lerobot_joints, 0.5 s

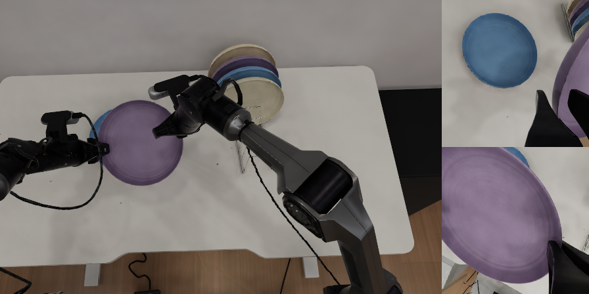R joints 42 122 -108 2 58 16, 376 52 236, 20 26 -94, 44 -89 -15, 3. L joints 5 89 -45 -53 34 49, 345 243 212, 43 -40 -81, -14 -91 38, 30. Camera -9 -33 994, 41 -1 -91, -4 -100 -1
{"right_j1.pos": 42.4, "right_j2.pos": 122.5, "right_j3.pos": -108.2, "right_j4.pos": 1.7, "right_j5.pos": 58.0, "right_j6.pos": 16.2, "right_grip.pos": 3, "left_j1.pos": 5.4, "left_j2.pos": 89.0, "left_j3.pos": -44.8, "left_j4.pos": -52.9, "left_j5.pos": 33.5, "left_j6.pos": 49.0, "left_grip.pos": 30}

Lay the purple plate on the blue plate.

{"right_j1.pos": 42.3, "right_j2.pos": 122.5, "right_j3.pos": -108.3, "right_j4.pos": 1.7, "right_j5.pos": 58.1, "right_j6.pos": 16.2, "right_grip.pos": 0, "left_j1.pos": 5.7, "left_j2.pos": 89.5, "left_j3.pos": -45.6, "left_j4.pos": -52.0, "left_j5.pos": 34.6, "left_j6.pos": 48.3, "left_grip.pos": 0}
